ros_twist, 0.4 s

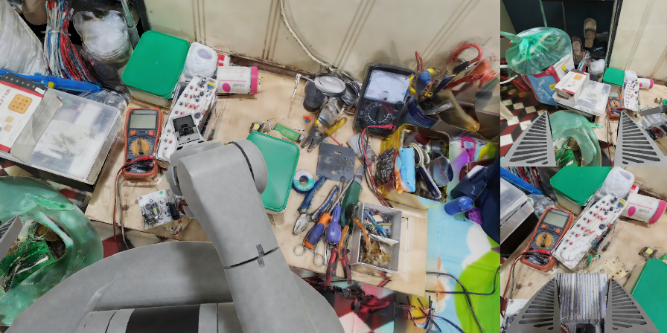R 516 -20 107, 37 11 -92, 27 -96 0, 88. L 361 274 318, 81 1 -59, 2 -100 1, 119. Camera 249 -76 835, 34 -9 -94, -6 -100 7

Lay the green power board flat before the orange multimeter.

right_twist: {linear: {x: -0.014, y: 0.052, z: -0.009}, angular: {x: -0.01, y: 0.00, z: -0.26}}
right_gripper: {position: 0.048}
left_twist: {linear: {x: 0.000, y: 0.000, z: 0.000}, angular: {x: 0.00, y: 0.00, z: 0.00}}
left_gripper: {position: 0.119}
